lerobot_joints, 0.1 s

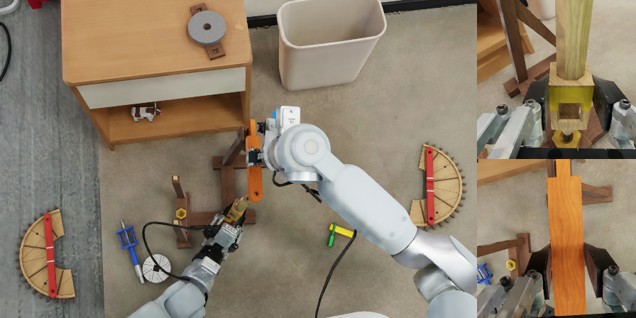R joints -34 69 -8 99 118 -40 84, 497 -47 265, 29 21 -93, -13 -96 -26, 30. L joints 52 -56 40 -77 -20 -14 -20, 433 4 111, 75 -55 -36, -64 -73 -22, 34. Camera 97 64 1443, 33 -6 -94, -18 -98 0
{"right_j1.pos": -34.2, "right_j2.pos": 69.0, "right_j3.pos": -8.4, "right_j4.pos": 98.7, "right_j5.pos": 118.0, "right_j6.pos": -40.0, "right_j7.pos": 83.7, "right_grip.pos": 30, "left_j1.pos": 51.5, "left_j2.pos": -56.1, "left_j3.pos": 40.4, "left_j4.pos": -77.2, "left_j5.pos": -19.9, "left_j6.pos": -14.2, "left_j7.pos": -20.0, "left_grip.pos": 33}

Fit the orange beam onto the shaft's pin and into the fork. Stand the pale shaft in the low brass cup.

{"right_j1.pos": -32.2, "right_j2.pos": 68.2, "right_j3.pos": -11.9, "right_j4.pos": 96.6, "right_j5.pos": 117.4, "right_j6.pos": -38.3, "right_j7.pos": 81.0, "right_grip.pos": 0, "left_j1.pos": 51.5, "left_j2.pos": -56.1, "left_j3.pos": 40.4, "left_j4.pos": -77.2, "left_j5.pos": -19.9, "left_j6.pos": -14.2, "left_j7.pos": -20.0, "left_grip.pos": 0}
